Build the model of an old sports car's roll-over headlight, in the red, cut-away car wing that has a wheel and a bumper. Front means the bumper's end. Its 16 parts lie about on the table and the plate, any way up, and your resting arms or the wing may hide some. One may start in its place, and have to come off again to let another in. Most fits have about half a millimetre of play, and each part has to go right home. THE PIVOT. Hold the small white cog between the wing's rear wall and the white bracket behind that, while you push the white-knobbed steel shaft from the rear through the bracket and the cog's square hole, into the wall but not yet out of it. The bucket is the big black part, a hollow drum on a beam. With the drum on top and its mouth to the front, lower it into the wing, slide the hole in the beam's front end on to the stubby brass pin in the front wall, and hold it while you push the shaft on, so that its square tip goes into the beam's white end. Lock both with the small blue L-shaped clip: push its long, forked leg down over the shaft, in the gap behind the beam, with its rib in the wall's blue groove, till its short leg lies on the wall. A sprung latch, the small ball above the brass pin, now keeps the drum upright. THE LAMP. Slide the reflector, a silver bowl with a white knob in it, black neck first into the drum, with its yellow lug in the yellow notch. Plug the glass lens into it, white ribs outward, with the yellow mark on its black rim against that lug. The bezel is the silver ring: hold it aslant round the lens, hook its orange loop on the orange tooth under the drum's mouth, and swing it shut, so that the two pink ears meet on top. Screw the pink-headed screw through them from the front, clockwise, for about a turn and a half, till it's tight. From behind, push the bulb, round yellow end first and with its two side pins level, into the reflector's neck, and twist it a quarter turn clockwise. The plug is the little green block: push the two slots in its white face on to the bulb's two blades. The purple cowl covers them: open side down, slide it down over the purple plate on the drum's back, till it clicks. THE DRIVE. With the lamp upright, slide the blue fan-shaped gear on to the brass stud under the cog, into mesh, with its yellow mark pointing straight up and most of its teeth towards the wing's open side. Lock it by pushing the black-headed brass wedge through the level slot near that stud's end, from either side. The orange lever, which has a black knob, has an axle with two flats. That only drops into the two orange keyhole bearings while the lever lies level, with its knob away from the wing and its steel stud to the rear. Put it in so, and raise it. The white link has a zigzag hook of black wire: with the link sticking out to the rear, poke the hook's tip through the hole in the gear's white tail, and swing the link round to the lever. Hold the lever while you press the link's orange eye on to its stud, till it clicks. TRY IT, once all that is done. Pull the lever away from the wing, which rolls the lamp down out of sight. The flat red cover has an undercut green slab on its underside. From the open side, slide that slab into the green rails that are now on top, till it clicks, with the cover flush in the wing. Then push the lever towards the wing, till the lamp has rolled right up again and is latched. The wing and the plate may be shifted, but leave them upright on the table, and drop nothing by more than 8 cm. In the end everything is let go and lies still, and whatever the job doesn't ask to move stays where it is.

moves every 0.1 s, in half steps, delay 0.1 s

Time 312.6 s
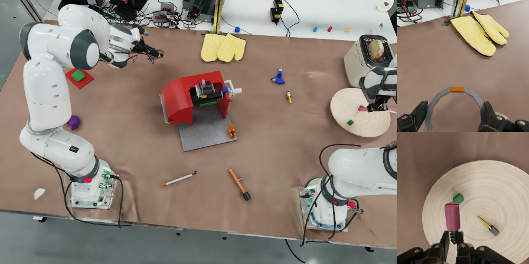C564 R710737399516598493496507600012e656607313 L459748496567568528563467429078e408629387

R413454488501504512490 L510464477481488492490
R408452486501506514490 L512464473479486490490
R398450485501506516490 L513460469477484490490
R415456488501504514490 L512466475481488492490
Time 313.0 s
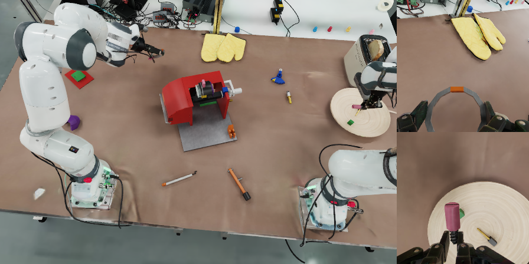C564 R699731399512599493498507600012e654607306 L461743492568568525566457439078e407626384

R412454486499502516490 L511464471481488492490
R408454486500502518490 L513464469479486490490
R400450487498504520490 L515460464477484490490
R415456490499502516490 L511466471483488492490
